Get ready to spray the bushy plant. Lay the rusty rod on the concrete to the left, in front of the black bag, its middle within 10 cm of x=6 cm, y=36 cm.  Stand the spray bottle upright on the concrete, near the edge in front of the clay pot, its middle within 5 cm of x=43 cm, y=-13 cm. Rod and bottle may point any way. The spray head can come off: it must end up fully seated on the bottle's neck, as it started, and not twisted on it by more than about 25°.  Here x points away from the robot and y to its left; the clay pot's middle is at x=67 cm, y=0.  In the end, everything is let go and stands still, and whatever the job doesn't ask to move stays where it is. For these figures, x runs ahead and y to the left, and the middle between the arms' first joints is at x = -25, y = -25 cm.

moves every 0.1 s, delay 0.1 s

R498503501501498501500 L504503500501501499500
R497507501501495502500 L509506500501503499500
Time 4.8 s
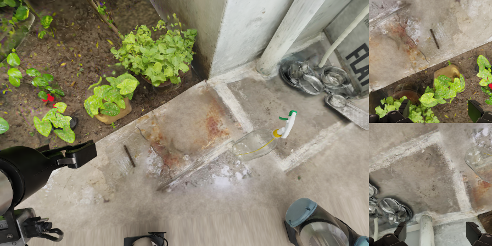C570 R646592292495588548401501488087 L439592269492588548401498487087

R492517502503488502500 L522514501502506499500
R488525503504482502500 L533521502504510499500
R482539505506473502500 L551532502506515499500
R477550507508465503500 L564541503507519499500
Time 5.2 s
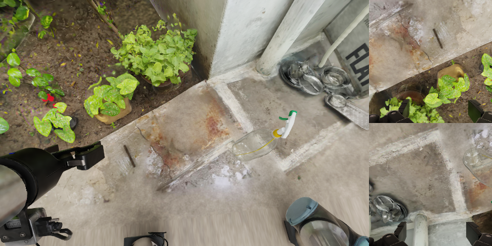C570 R644596293489587549403500477087 L444595269496587550400499493087

R471561508510457504500 L577550503509523499500
R467569509511452505500 L586556503509526499500
R465574510511448507500 L592560503510527498500
R464577510511447509500 L596562503510528498500
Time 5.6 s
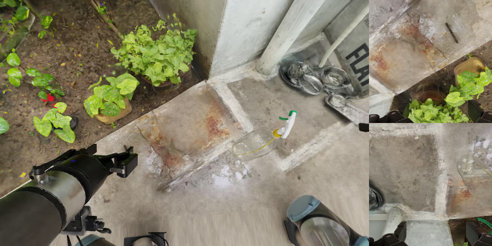C570 R637611295468582547417500444087 L463608271507583555401500512087

R463578509510446510500 L597563503510529497500
R463579508509445512500 L598563502510529496500
R462579508508445513500 L598563502510529496500
R462579507507445513500 L598564501510529496500
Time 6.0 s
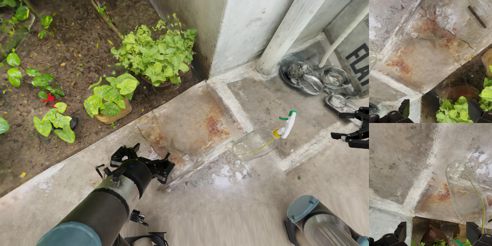C570 R628630297443575532451499413087 L486623272523578559406500535087

R462580507505445514500 L598564501510529495500
R462579507504445514500 L598564501509529494500
R464577506502446514500 L598564500509529494500
R466575506500448513500 L597565500508529493500
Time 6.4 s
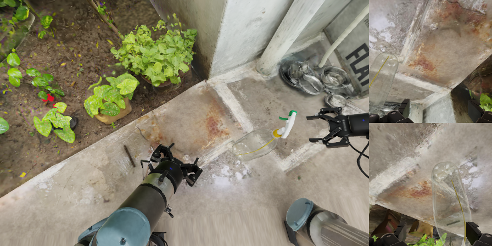C570 R619649298426567504495499400087 L511638274540571558418500557087

R470566505499454512500 L597565500508529493500
R474558505498460510500 L596565500507529493500
R480545503498469508500 L593563500507529492500
R486534503499477506500 L591562499506528492500
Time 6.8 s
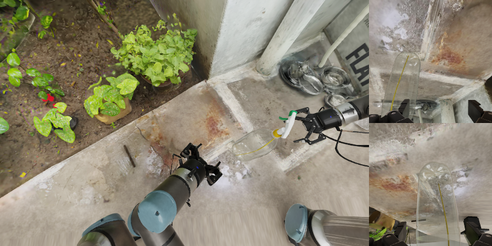C570 R612665299424560474532500405087 L534653275557565550434500575087

R491522502499485504500 L581555500505525492500
R495513501500491502500 L571549500505522493500
R497507501500495501500 L554538500503517495500
R499503500 L540529500503512496500
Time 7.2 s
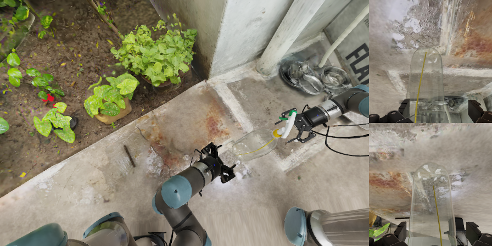C570 R610670300426557465543500410087 L553666275570559540450500587087

L525519500502508498500
L515511500501504499500
L508506500
L505503500
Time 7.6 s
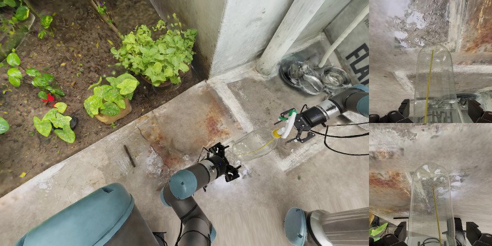C570 R610670300426557464544500410087 L559670276573558536456500590087

L503501500
hold
hold
hold
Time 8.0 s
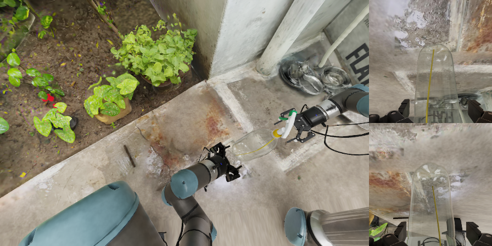C570 R610670300426557464544500410087 L560670276573558536456500590087

hold
R496502499 L504502502
R491504498 L507504504
R479509493 L518509510
R468514489 L528513516
R459516485 L538516521
R453517483 L545518525
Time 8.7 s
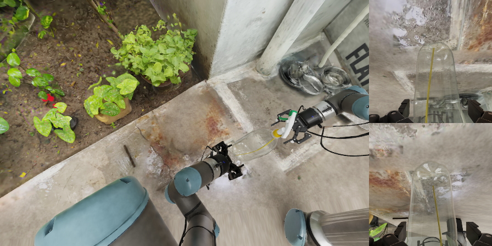C570 R605673298426557464544500410087 L565672278573558536456500590087

R456513483 L544515524
R460509484 L541511521
R468505487 L533507517
R474502489 L527504514
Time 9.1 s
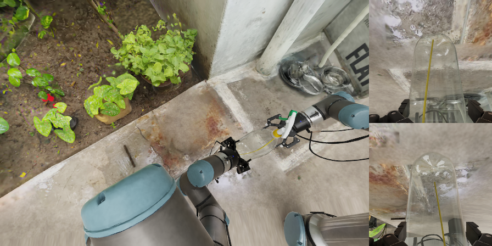C570 R596675294426557464544500410087 L574675284573558536456500590087

R480500491 L521502510
R485500493 L516501508
R490499495 L511501505
R493499496 L506501503
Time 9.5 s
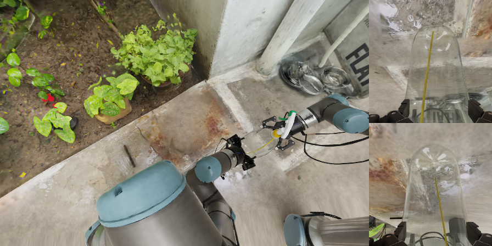C570 R590676292426557464544500410088 L580676286573558536456500590088

R495499497 L503501502
R496499497 L502500501
R496499497 L502500501
R496499497
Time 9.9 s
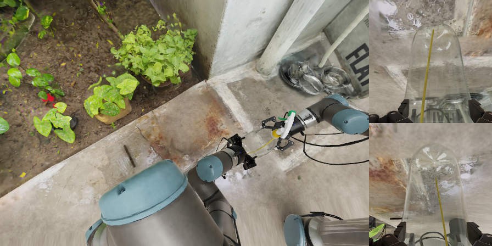C570 R590676292427558464544501410088 L580676287573558536456500590088

R497499497
R497499497
R497499498
R497499498
R497499498
R497499498
R497499498
R497499498
R497495498 L501493501
R497492498 L501486501
R493484501 L497479504
R489476505 L492471507
R476476515 L480470518
R465478525 L469472527
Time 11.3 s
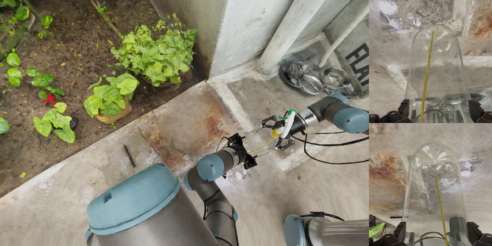C570 R589673293427558464544500410088 L579674287573559536456500590088

R451484536499499500500 L455479538501499498500
R440490545 L445485547
R433494551499498500500 L437489553501498498500
R428497555 L432492557501497499500
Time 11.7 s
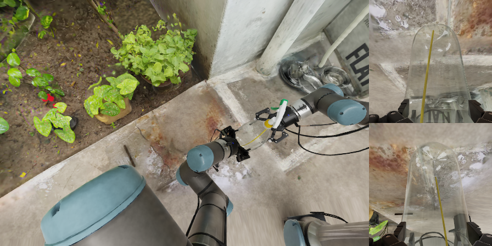C570 R579669300427558464545500410088 L569670295573559536456500590088

R425498556500497501500 L430493558501497499500
R424499557 L429494559501497499500
R423499557 L428496559
R423499557500497500500 L428496560
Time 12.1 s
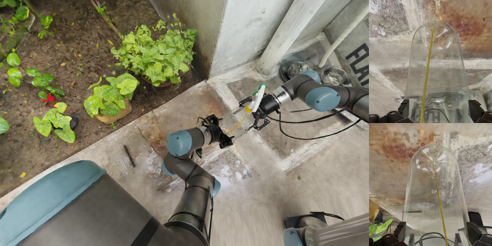C570 R560669315428558462547500412088 L550669310572558538453500588088

R422499557 L428497560501498499500
R422498557 L428497560
R422498557500497500500 L428497560501497499500
R422498557 L427497560
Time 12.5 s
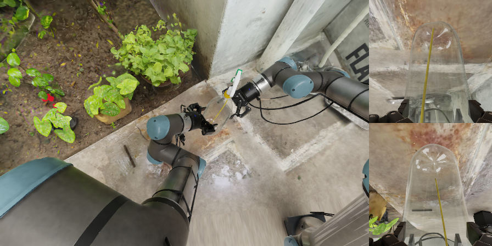C570 R542669330429558461548500412088 L533669324571558539452500588088

R424499555 L430497558
R425500553499498501500 L432498556501498499500
R433504546 L440502550
R440507540499498501500 L447506544501498499500
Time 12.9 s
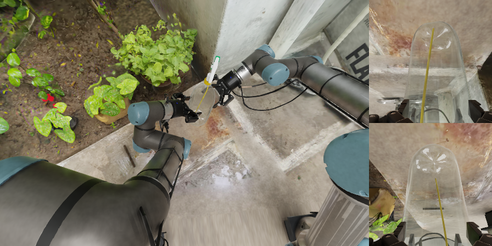C570 R525669343430558459550500413088 L515669337570558541450500586088

R455512529 L461511533
R467516520 L473515523
R478517511 L484515514
R486516505 L491514508
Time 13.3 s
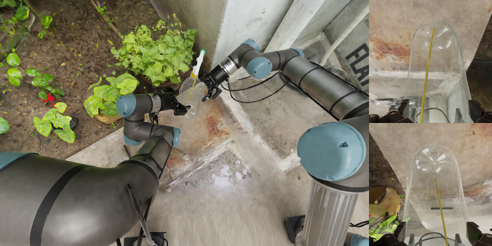C570 R515673350430558458551500414088 L506672345570558542449501586088

R490511501 L496509505
R493506499 L499505503
R494502499 L500501502
R495500498 L501499502
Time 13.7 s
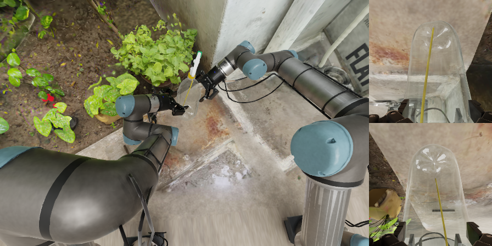C570 R514676351430558458551500414088 L505676345570558542448501586088

R495499498 L501497502
R496499498 L501497501
R496499498 L501497501
R496499497 L501497501
R496499497 L501497501
R496499497 L501497501
R496499497 L501497501
R496499497 L501497501
R496499497 L501497501
R499498499 L498497499
R502499501 L494497497
R508498504 L486496492
R514498508 L478496488
R526496516 L464493480
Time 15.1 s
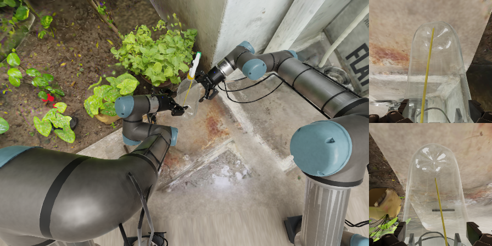C570 R514675351430557458551500414087 L504676345570557542449501586088

R537495521 L453491474500499501500
R541494524 L442495464498491504500
R544493525 L435499457496484507500
R537494521 L432508451492472511500
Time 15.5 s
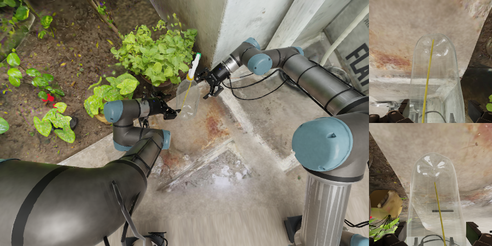C570 R522674356430557458551500414087 L492674337568559543446500584087

R531495517 L431514446488463514500
R521497511 L431520443485457515500
R513498507 L431522441482453516500
R507499504 L431524440480451514500
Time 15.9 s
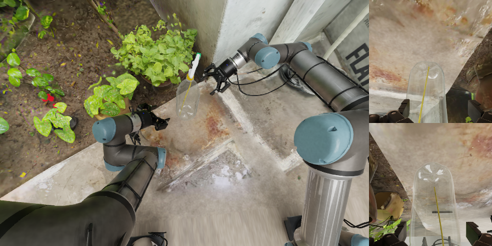C570 R529673360430557458551500414087 L476679324545571553423501564087

R504500502 L431524439479450513500
R503500502 L431525438477449510500
R502501501 L432525438477449509500
R502501501 L433525437476449506466
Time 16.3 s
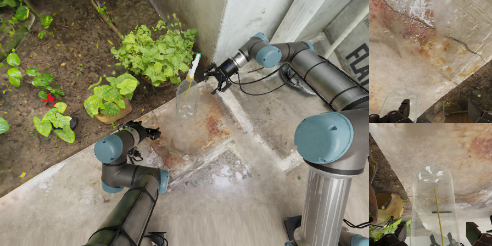C570 R529673360430557458551500414087 L460685310515585551404502526087

L433526437475449503466
L436525439476451500466
L438524440476452498490
L445521447479458497478
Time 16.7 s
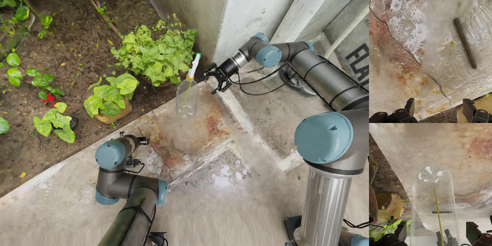C570 R529673360430557458551500414087 L447691297497593537401501490068

L452518453482463496492
L464513465487471496500
L473509474491478497500
L483505484494486498500
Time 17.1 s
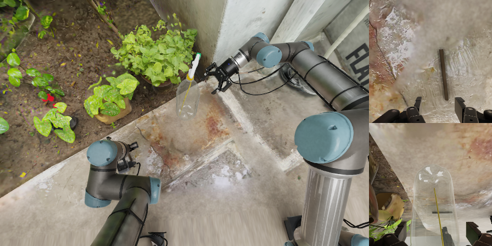C570 R530673361430557458551500414087 L435696285491598519409500459053

L490502491497492499500
L495500495498496499500
L497499498
hold
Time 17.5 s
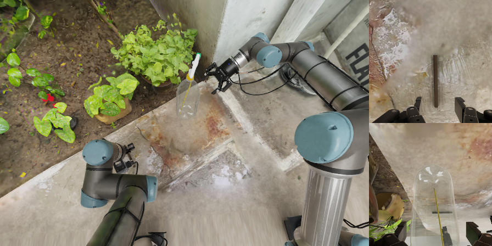C570 R530673361430557458551500414087 L432697282491599515413499451053

hold
hold
hold
hold
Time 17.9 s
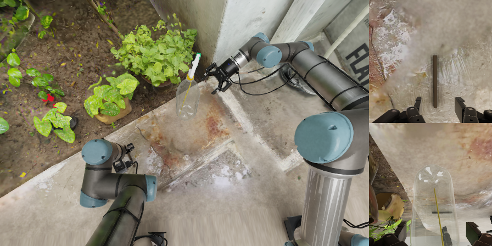C570 R530673361430557458551500414087 L432696282491599515413500450053

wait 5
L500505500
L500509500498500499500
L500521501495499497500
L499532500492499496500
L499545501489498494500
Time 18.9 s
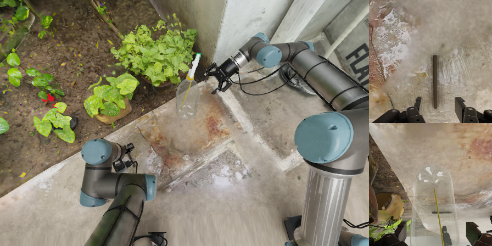C570 R530673361430557458551500414087 L432699282493599513413500450053

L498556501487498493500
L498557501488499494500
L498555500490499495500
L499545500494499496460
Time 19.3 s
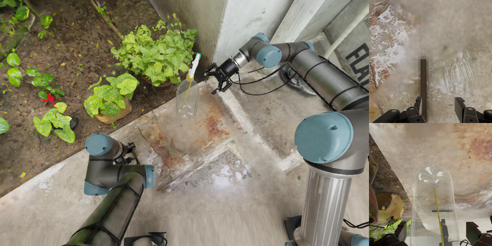C570 R530673361430557458551500414087 L431711283498600503414500449053

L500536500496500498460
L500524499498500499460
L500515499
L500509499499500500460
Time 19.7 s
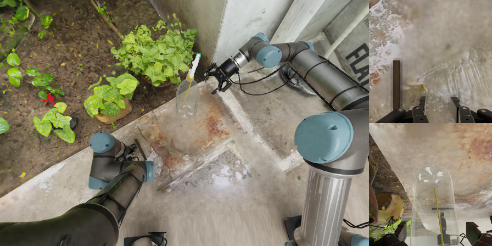C570 R530673361430557458551500414087 L431719283500600500414500449027

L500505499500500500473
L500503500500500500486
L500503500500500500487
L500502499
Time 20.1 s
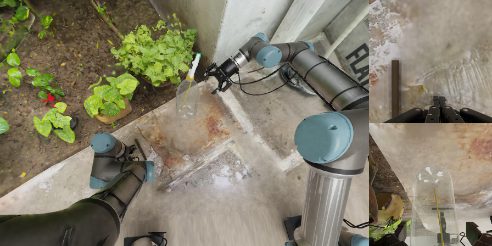C570 R530673361430557458551500414087 L431720283500600500414500449001

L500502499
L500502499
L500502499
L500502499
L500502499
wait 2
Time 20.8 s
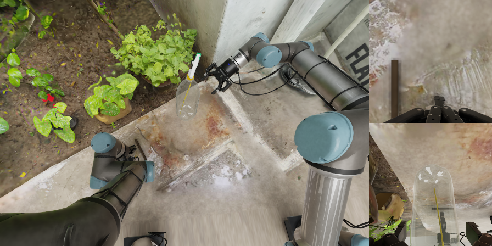C570 R530673361430557458551500414087 L431720283500600500414500449000

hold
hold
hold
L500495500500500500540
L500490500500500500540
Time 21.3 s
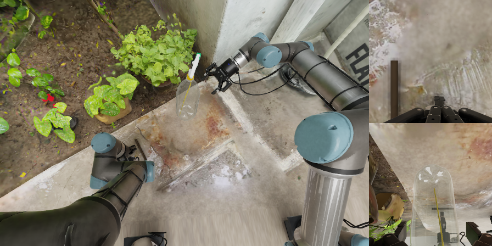C570 R530673361430557458551500414087 L431720283500600500414500449000

L501476500500500500540
L501463501500500500540
L512458508500500500540
L523456514500500500527
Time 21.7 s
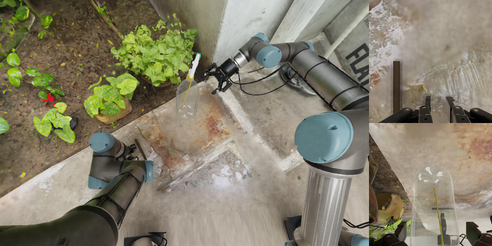C570 R530673361430557458551500414087 L431715282500600499414499449039

L536469521500500500514
L545481526500500500513
L541502524
L534519520
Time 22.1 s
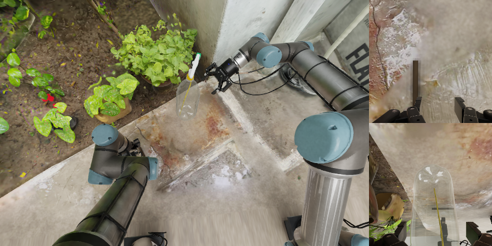C570 R530673361430557458551500414087 L440708288500600499414499449053

L523530513
L514536508
L508533504500500500460
L504529502500500500460
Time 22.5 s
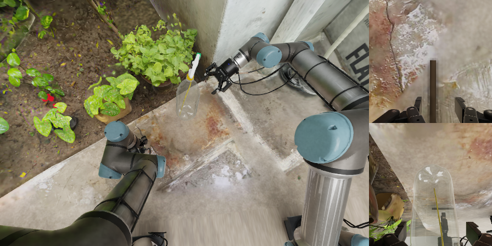C570 R530673361430557458551500414087 L445715291500600499414499449053

L502520501500500500460
L501513500
L501507499500500500460
L501503499500500500473
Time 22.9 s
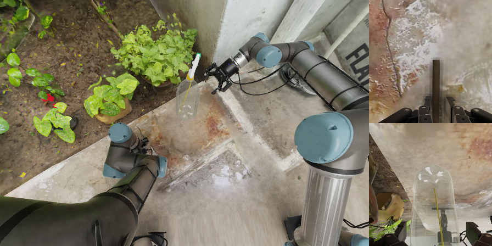C570 R530673361430557458551500414087 L445720291500600500414499449014

L500501499500500500486
L500500499500500500486
L500500499500500500488
L500500499500500500488
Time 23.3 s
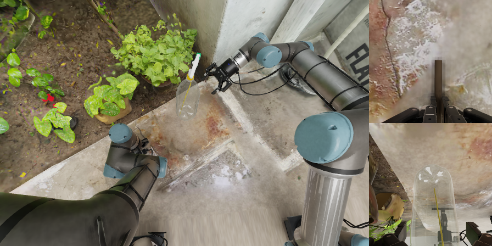C570 R530673361430557458551500414087 L445720291500600500414500449012

L500494499500500500488
L500488499
L495473495
L491458492
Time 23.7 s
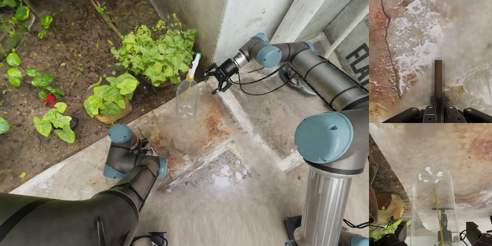C570 R530673361430557458551500414087 L445719291500600499414499449012

L470455477
L451457461
L431468445
L418479433
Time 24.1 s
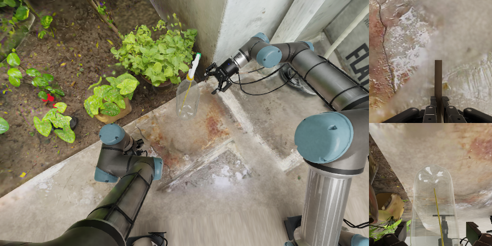C570 R530673361430557458551500414087 L439711286500600500414500449012

L410487426
L406493422
L408501424
L412508427
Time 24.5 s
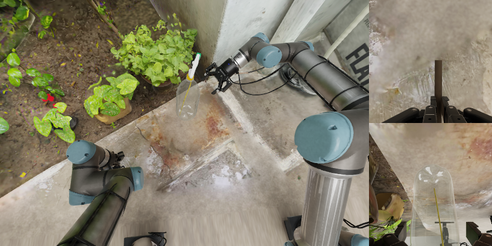C570 R530673361430557458551500414087 L416707267500600499414500449012

L433524444
L453538460
L472540475
L485537486
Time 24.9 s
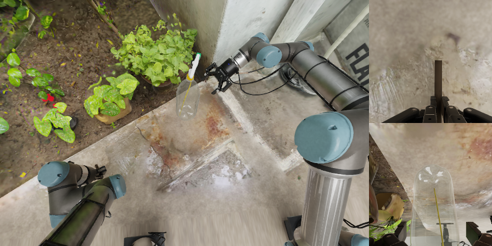C570 R530673361430557458551500414087 L400714254500600500414500449012

L493526493500500500540
L497516496500500500540
L499509498500500500540
L499504499500500500540
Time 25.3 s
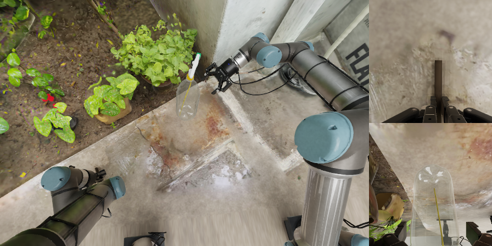C570 R530673361430557458551500414087 L399719252500600500414500449016

L500501499500500500532
L500500500500500500519
L500499500500500500505
hold
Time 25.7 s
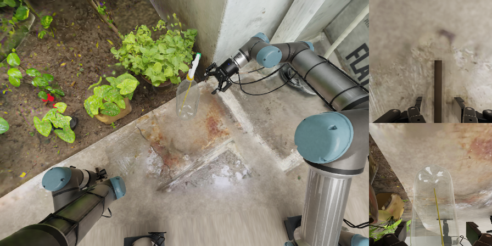C570 R530673361430557458551500414087 L399720252500600500414500449052

hold
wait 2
L500495500
L500491500
L500479500
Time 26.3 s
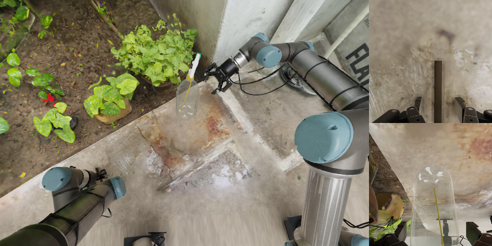C570 R530673361430557458551500414087 L399720252500600500414500449053

L499468501
L499453501
L499442501
L499439501
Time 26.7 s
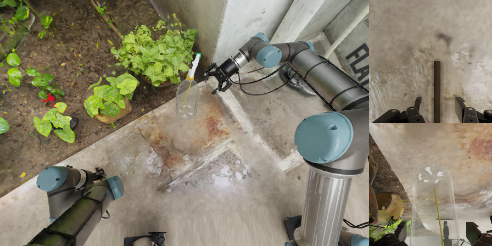C570 R530673361430557458551500414087 L399714252500600499414500449053

L500440500
L500451500
L500462500
L500475500
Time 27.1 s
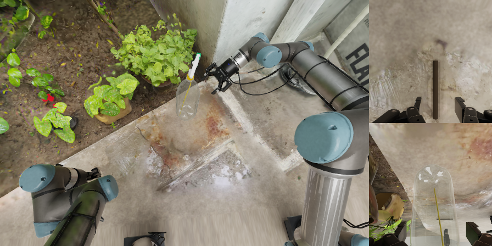C570 R530673361430557458551500414087 L399700252500600500414500449053

L500485500
L500491501
L500495501
L499497501
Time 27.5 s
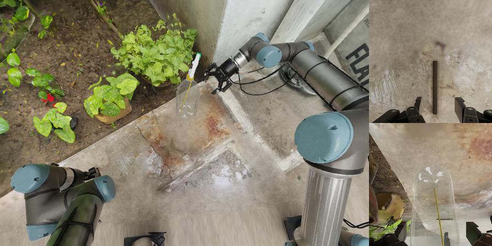C570 R530673361430557458551500414087 L399696252500600500414500449053

hold
hold
hold
hold
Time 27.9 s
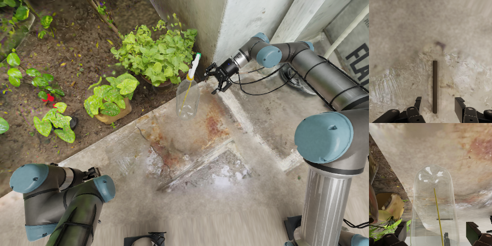C570 R530673361430557458551500414087 L399695252500600500414500449053

hold
hold
hold
hold
